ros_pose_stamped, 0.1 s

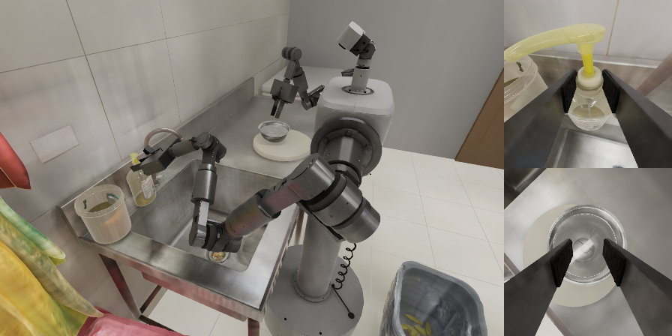R 381 -444 517, 20 32 -93, 77 -63 -5, 38. L 714 229 518, 88 18 -43, 20 -98 0, 32. Camera 9 804 1052, 31 -76 -56, -93 -38 0
right_pose: {position: {x: 0.3812, y: -0.4443, z: 0.5175}, orientation: {x: -0.889, y: -0.416, z: -0.159, w: 0.103}}
right_gripper: {position: 0.0380}
left_pose: {position: {x: 0.7143, y: 0.2288, z: 0.5177}, orientation: {x: -0.843, y: -0.083, z: -0.529, w: 0.054}}
left_gripper: {position: 0.0318}

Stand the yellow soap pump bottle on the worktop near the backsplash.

right_gripper: {position: 0.0379}
left_pose: {position: {x: 0.6558, y: 0.1425, z: 0.5400}, orientation: {x: -0.861, y: 0.002, z: -0.508, w: -0.015}}
left_gripper: {position: 0.0000}
